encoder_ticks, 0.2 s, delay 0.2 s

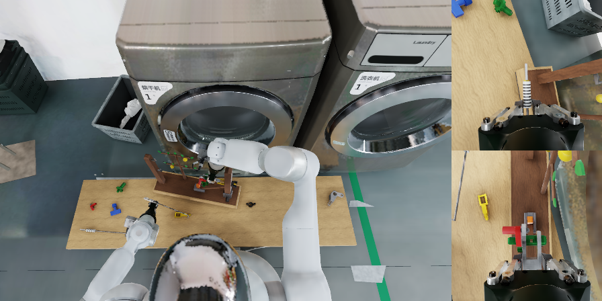R joints 48 88 -112 75 96 -34 -26, 515 42 317, 2 19 -98, 97 -23 -3, 30. L joints 79 -44 -18 -117 -114 -18 -48, 427 309 255, 65 6 -76, 74 -31 60, 13. Camera 41 -41 1491, 47 1 -88, -3 -100 -2
2590,3045,768,2897,3138,1657,1757,30,2946,1552,1846,714,747,1843,1506,13

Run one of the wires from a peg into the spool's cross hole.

2590,3045,768,2897,3138,1657,1757,0,3032,1481,1808,695,751,1805,1715,0
